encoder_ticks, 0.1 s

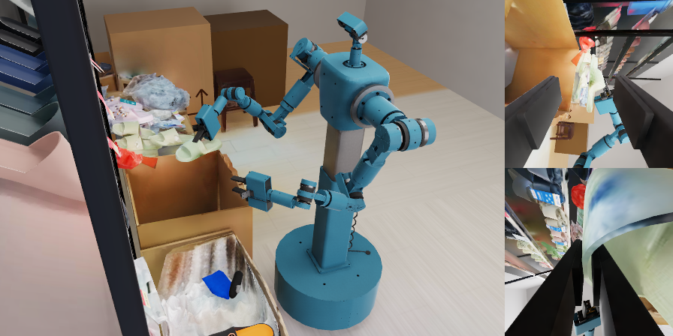R joints 130 -90 72 95 39 -66 -102, 616 -182 1003, 64 69 -35, -31 -18 -93, 6. L joints -90 -115 94 -122 -41 70 -37, 525 120 964, 62 -78 -9, 7 -7 100, 44. Torso joints 246. Base. Camera 879 1469 1992, -25 -79 -56, -95 30 0
3526,1024,2866,3128,2489,1297,885,6,1019,742,3122,659,1581,2842,1632,44,246,0,0,2048

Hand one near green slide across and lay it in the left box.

3557,980,2838,3088,2488,1275,896,0,1047,741,3200,682,1607,2774,1630,44,246,0,0,2048
